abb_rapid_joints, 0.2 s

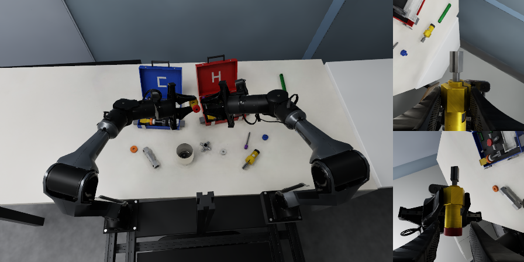R joints 14 81 -52 82 56 4, 278 -31 276, 23 90 -36, -44 -23 -87, 35. L joints -14 83 -55 -86 50 -12, 309 16 253, 34 -91 -23, 49 -4 87, 32. Camera -153 26 922, 47 -3 -88, -5 -100 0
T_ROB_R: MoveAbsJ [14.1,81.4,-51.9,82.2,55.8,3.6], vmax, fine, tool0;
T_ROB_R: g_MoveTo 34.7;
T_ROB_L: MoveAbsJ [-14.4,83.3,-55.0,-85.7,50.2,-11.9], vmax, fine, tool0;
T_ROB_L: g_MoveTo 32.4;

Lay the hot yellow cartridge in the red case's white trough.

T_ROB_R: MoveAbsJ [13.8,81.2,-51.5,82.5,56.6,3.4], vmax, fine, tool0;
T_ROB_R: g_MoveTo 34.5;
T_ROB_L: MoveAbsJ [-14.6,83.8,-54.7,-86.0,50.8,-11.7], vmax, fine, tool0;
T_ROB_L: g_MoveTo 18.5;
